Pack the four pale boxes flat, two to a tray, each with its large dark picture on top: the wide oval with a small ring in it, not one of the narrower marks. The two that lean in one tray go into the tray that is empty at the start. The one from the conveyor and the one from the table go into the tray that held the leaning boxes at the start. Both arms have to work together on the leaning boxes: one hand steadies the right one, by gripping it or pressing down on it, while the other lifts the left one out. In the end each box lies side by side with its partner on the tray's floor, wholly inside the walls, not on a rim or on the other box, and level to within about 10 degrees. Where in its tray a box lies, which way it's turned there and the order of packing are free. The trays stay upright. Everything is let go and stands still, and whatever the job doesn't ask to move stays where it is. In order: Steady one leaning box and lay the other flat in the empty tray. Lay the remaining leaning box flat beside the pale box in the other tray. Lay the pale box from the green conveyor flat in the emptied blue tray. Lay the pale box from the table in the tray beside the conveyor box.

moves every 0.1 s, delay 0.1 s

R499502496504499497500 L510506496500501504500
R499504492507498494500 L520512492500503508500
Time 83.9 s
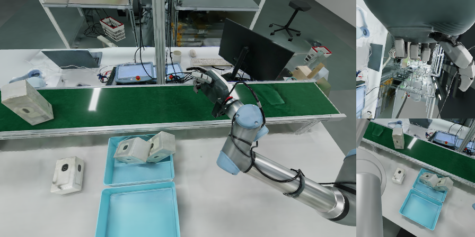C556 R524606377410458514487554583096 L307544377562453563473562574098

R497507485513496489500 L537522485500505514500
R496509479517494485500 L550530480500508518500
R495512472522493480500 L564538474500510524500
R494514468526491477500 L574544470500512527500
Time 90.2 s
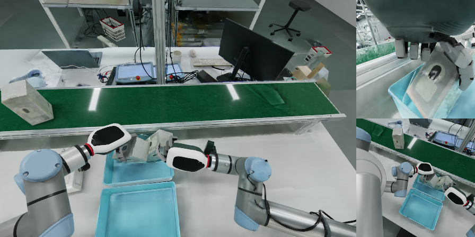C556 R500660319449558564423436496070 L451671320534594496522497598098

R502504502500500499460
R502504502
R502504502
R502504501
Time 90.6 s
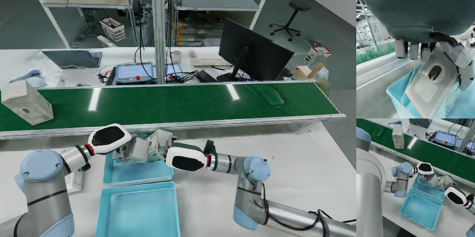C556 R500660319449558564423436496070 L451671320534594496522497598098

R502504501
R502504501
R503504501
R503504501
R503504501
R503504501
R503504501
R503504501
R503504501
R503504501
R502504501 L498500499503496498500
R502504501 L497501498505493497500
R503503501 L496501497507490496500
R502503501 L496501496508488496500
R503503500 L497501497506491497500
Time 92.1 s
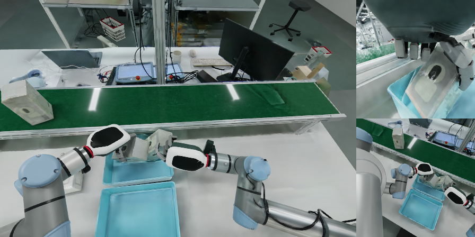C556 R500660320449558564423436496070 L451670320536593501517493598098

R503503500 L498501497504493498500
R503503500 L499501498502496499500
R502503501
R502503501
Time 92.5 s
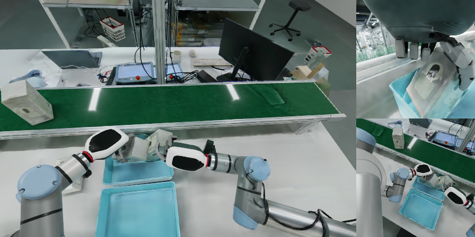C556 R500660320449558564423436496070 L450671319538592507510488599098

R502503501
R502503501
R502503501
R502503500
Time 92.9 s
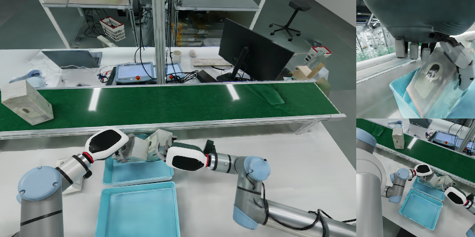C556 R500660320449558564423436496070 L450671319538592507509488599098

R502503500
R502503500
R503503500
R502503500
R502503500 L499500500500500500460
R502503501 L499500500500500500460
R502503501 L499500501500500500460
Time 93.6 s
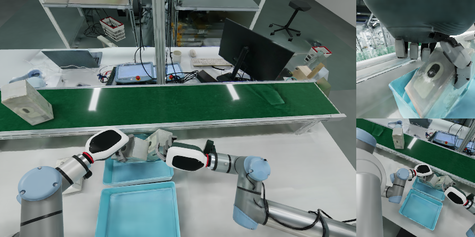C556 R500660320449558564423436496070 L450671319538592507510488599082

R502503500 L499499501500500500460
R502503500 L500499501500500500460
R502503500 L501489500
R502503500 L501480499
R502503500 L504463494500502500490
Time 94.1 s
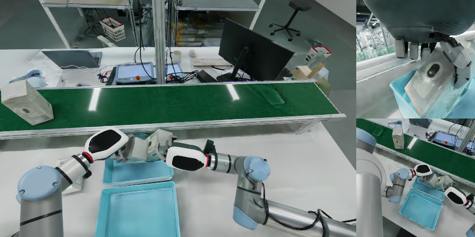C556 R500660320449558564423436496070 L450670319538592507510488599082

R502503501 L506450488500503500490
R502503501 L508437476502510502490
R502503500 L509429465504516505490
R502503500 L515434456506523508490
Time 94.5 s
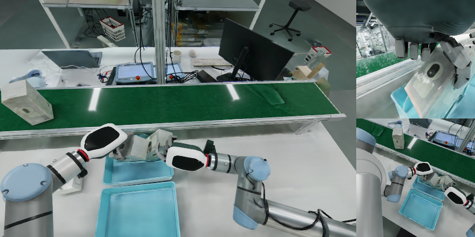C556 R500660320449558564423436496070 L451657315538593506514488598082

R502503500 L521442449508528511490
R502503500 L529458447510532514490
R502503500 L537472446512534515490
R502503500 L543485446513535516490
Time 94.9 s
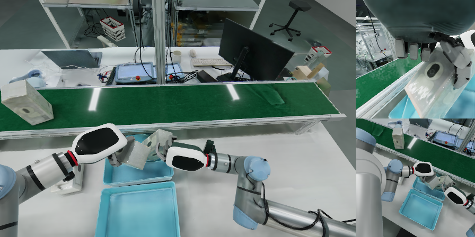C556 R500660320449558564423436496070 L456644304529595504538484591082

R502503500 L547493448514535516490
R502503500 L547499451514533515490
R502503500 L546503455514531514490
R502503500 L540504461512526511490
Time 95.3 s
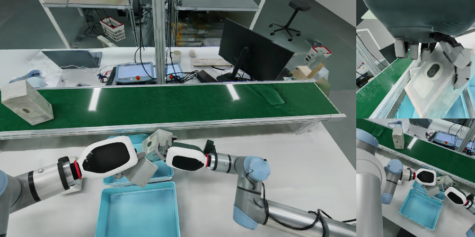C556 R500660320449558564423436496070 L467643291518598509564481574082

R502503500 L535505467510522510490
R502503500 L524504477507515507490
R502503500 L516503485504510504490
R502503500 L509502491502506502490
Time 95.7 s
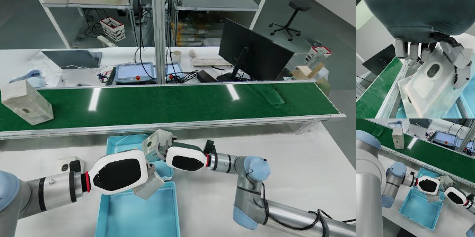C556 R500660320449558564423436496070 L475644284513598514577481561082

R502503500 L505501495501503501490
R502503500 L503501497
R502503501 L502501498
R502503500
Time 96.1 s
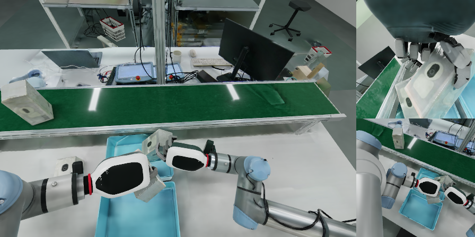C556 R500660320449558564423436496070 L476644283513598515579481559082

R502503500
R502503500
R502503500
R502503500
R502503500
R502503500
R502503500500501499532
